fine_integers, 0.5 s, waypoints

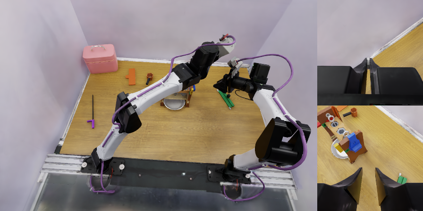R 396 -241 205, 61 71 -37, 76 -65 0, 29. L 443 -140 363, 94 -34 -7, -32 -78 -53, 4. Camera -171 36 843, 54 2 -84, 6 -100 2
39649,-24054,20519,-20601,-9482,-14026,2919,44337,-13954,36301,-19784,9642,-20301,446

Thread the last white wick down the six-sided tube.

39649,-24054,20519,-20601,-9482,-14026,3016,43985,-8555,30524,-24178,4176,-18818,0
